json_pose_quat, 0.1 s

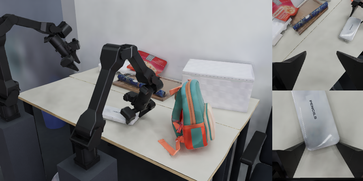R 372 -162 18, 0 41 -91, 100 -8 -3, 83. L 378 217 210, 47 -30 -83, -72 -68 -15, 86. Camera -426 -775 601, 73 55 -40, 60 -80 0
{"right": {"position": [0.372, -0.162, 0.018], "rotation": [0.151, -0.719, -0.663, -0.142], "gripper": 0.083}, "left": {"position": [0.378, 0.217, 0.210], "rotation": [0.043, 0.870, -0.397, 0.288], "gripper": 0.086}}

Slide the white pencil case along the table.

{"right": {"position": [0.369, -0.152, 0.018], "rotation": [0.148, -0.735, -0.645, -0.146], "gripper": 0.077}, "left": {"position": [0.382, 0.215, 0.198], "rotation": [0.046, 0.861, -0.427, 0.272]}}
